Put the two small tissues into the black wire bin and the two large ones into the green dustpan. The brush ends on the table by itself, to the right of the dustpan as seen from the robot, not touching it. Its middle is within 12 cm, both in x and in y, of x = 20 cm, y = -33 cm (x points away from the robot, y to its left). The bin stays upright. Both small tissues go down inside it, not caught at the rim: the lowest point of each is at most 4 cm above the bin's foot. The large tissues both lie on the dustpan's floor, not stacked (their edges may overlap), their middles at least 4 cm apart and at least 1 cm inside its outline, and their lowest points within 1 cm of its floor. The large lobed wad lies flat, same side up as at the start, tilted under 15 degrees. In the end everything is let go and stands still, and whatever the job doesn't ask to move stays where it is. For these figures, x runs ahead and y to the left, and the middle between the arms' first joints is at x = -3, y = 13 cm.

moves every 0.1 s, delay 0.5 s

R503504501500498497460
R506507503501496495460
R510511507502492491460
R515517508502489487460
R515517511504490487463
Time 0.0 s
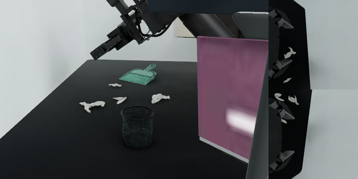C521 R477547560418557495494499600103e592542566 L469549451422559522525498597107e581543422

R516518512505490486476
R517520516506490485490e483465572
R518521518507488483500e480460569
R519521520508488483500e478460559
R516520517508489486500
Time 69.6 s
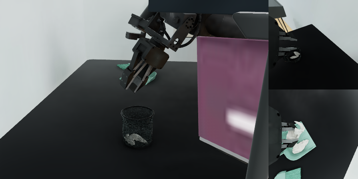C521 R511593555476597489458500591032e556494622 L496562414445583490563549561028e604524409

R501507500
R501508499
R501509499
R501506499
R501503500
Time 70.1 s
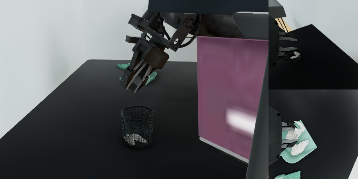C521 R511597555476596489458500591032e555496621 L496562414445583490563549561028e604524409

hold
hold
hold
hold
hold
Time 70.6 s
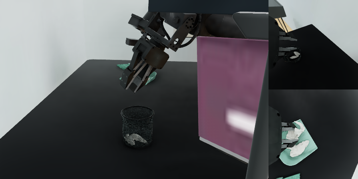C521 R511599555476597489459500591032e555497621 L496562414445583490563549561028e604524409

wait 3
R500500500500500500521
R500500500500500500521
R500500500500500500514
hold
R502491501
R505482502
R501473502
R496469500
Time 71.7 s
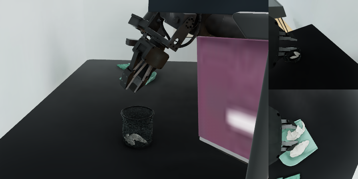C521 R511599555476597489459500591051e555496621 L496562414445583490563549561028e604524409

R486464495
R480461491
R475460489
R475461488
R483476493
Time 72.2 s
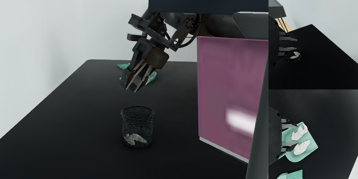C521 R512591555477597489459501591051e556493622 L496562414445583490563549561028e604524409

R492491497
hold
hold
hold
hold
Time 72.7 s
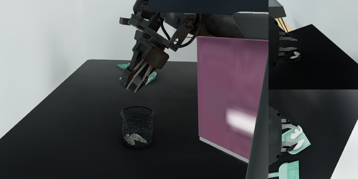C521 R503574551476597489459501591051e552490622 L496562414445583490563549561028e604524409

hold
hold
hold
hold
hold
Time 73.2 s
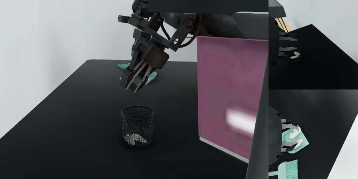C521 R503574550476597489459500591051e551490622 L496562414445583490563549561028e604524409

hold
hold
hold
hold
hold
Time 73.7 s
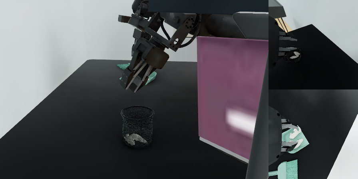C521 R503573550476597489459500591051e551489622 L496562414445583490563549561028e604524409

done
